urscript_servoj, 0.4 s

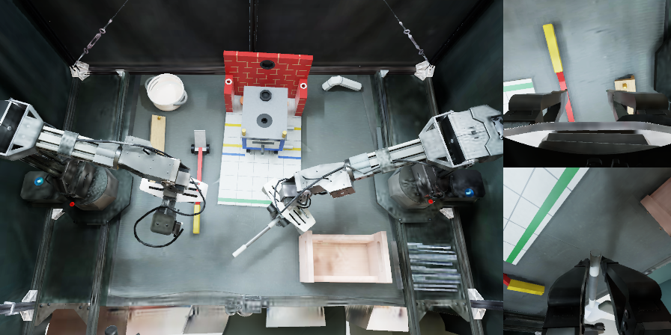R joints 9 7 19 11 51 145, -104 -62 86, -18 17 -97, -78 -63 3, 12. L joints -10 -7 26 0 80 88, -40 199 132, 3 16 -99, 16 97 16, 45. Camera -256 16 965, 33 -1 -95, -1 -100 1
servoj([0.1563, 0.1308, 0.3306, 0.1958, 0.8925, 2.5323]) # right
rq_move(208) # right
servoj([-0.1757, -0.1206, 0.4482, -0.0006, 1.4024, 1.5438]) # left
rq_move(71) # left

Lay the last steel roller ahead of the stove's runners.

servoj([-0.0891, -0.1446, 0.6097, 0.1672, 0.8605, 2.8362]) # right
rq_move(255) # right
servoj([-0.1753, -0.1233, 0.4434, 0.0015, 1.4048, 1.5401]) # left
rq_move(70) # left
